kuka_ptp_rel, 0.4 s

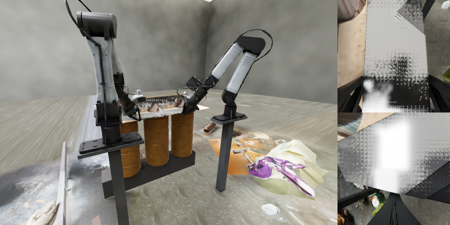R joints 47 70 14 3 -2 53, 179 -112 3, 40 47 -79, 1 -86 -51, 0. L joints -15 89 39 -27 30 73, 237 160 15, 6 -54 -84, -100 0 -7, 98. Camera -483 332 238, 85 -45 -28, -46 -89 -1

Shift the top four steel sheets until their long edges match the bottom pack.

L: PTP_REL {A1 0.21, A2 -0.01, A3 -0.05, A4 0.06, A5 0.19, A6 0.16}
L: GRIP(80.3)
